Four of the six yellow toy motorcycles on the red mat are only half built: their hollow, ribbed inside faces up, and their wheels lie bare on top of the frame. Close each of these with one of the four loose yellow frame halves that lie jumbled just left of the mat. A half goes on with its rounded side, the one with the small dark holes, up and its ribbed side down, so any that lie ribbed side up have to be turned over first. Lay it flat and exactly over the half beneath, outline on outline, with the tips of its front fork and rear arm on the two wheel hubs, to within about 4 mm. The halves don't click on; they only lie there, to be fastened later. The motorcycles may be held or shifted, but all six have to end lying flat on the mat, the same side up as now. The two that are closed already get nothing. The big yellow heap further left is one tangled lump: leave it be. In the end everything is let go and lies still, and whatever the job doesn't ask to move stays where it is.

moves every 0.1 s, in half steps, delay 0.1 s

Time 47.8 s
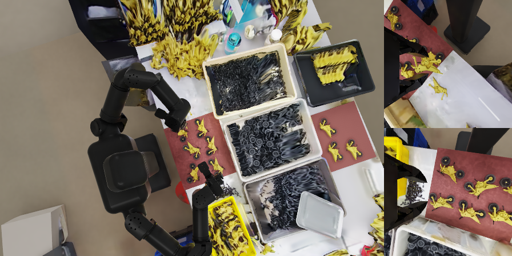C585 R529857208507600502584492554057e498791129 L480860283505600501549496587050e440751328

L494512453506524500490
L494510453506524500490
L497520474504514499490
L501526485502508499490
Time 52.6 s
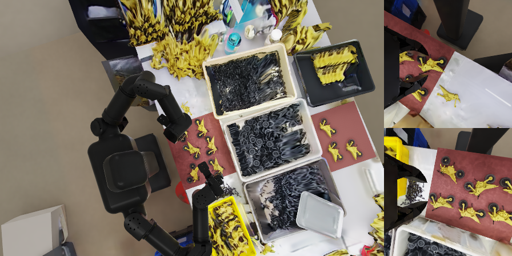C585 R529857208507600502584492554057e498789129 L479864276505600507567491574058e448753320

L513474548514516510500
L517486564515518512500
L513494553512512509500
L511498549510512509500
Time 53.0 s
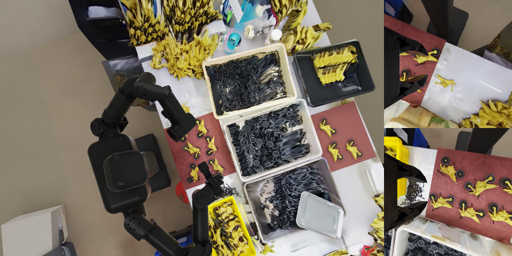C585 R529857208507600502584492554057e498789129 L482861288500599517576489565058e449752318

L512500562512518515500
L510500556511514513500
L508508552511514513500e509500488
L510514556512516515500e508492482
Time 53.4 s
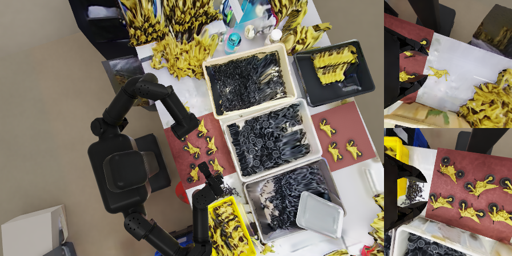C585 R529857208507600502584492554057e498789129 L485862300493596525584492554058e451755318

L505514556511514513500
L501508532506508506500
L499514522505506507500
L503520520505506507500e510496481
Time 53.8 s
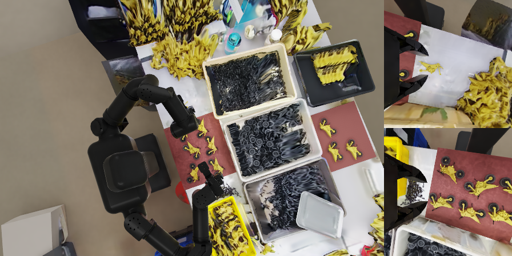C585 R529857208507600502584492554057e498789129 L487864308489594532588495547058e452754316

L499522522505504507500e510498481
L501512521504504505500
L502510516504504505500
L500510511
